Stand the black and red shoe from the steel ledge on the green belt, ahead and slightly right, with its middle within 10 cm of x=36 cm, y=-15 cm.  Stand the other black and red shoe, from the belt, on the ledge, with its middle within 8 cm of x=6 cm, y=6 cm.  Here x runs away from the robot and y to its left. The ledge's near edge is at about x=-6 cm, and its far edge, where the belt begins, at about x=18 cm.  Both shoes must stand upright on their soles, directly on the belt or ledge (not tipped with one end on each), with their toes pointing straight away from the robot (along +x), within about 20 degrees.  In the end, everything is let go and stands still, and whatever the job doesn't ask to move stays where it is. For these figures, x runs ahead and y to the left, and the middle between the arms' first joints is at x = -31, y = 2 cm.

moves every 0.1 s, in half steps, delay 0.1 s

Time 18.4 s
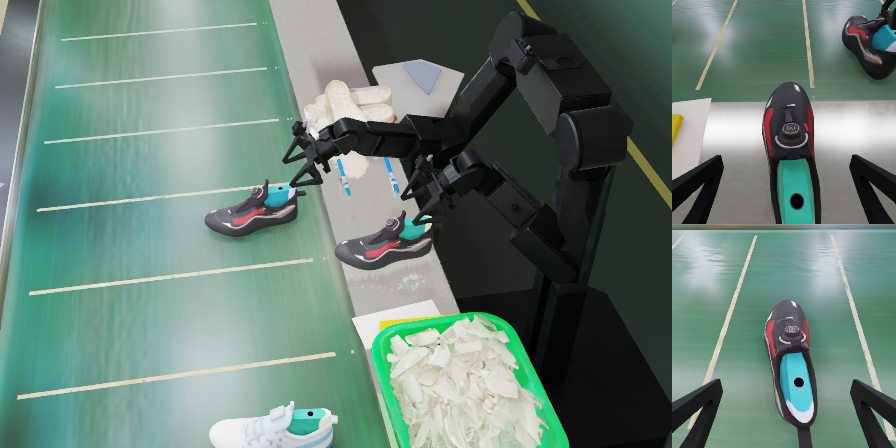C540 R471833693418554482479501598099e568836743 L543829652420557480479505598099e631851628

L504470499506498509500
L506472499507498507500
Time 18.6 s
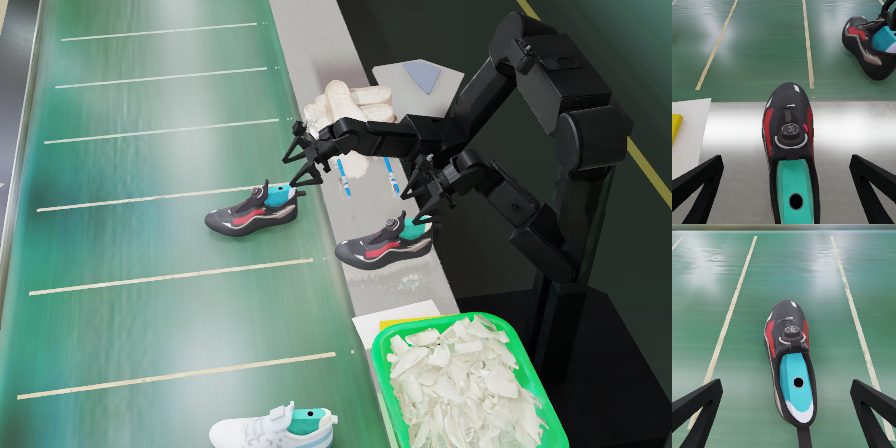C540 R471832693418554482479501598099e568836743 L543829652420557480479505598099e631851629

L506472499507498507500
L505470497506498509500
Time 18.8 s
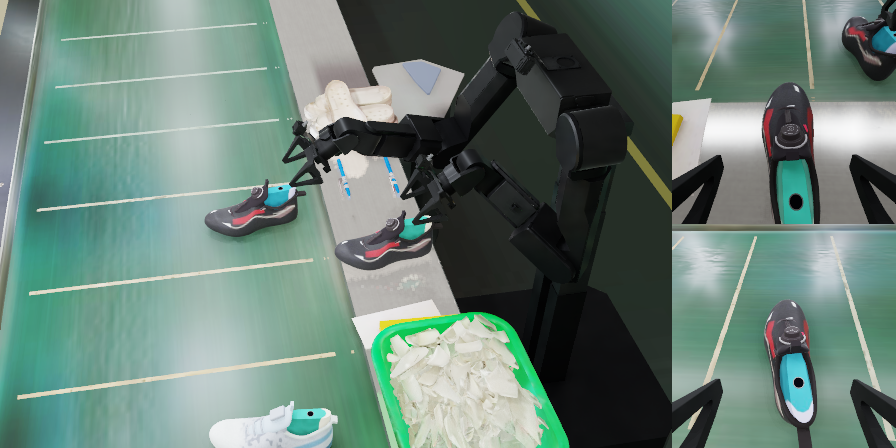C540 R471832693418554482479501598099e569836743 L543829652420556480479505598099e631851629

L505470497507498507500
L506472499507498507500
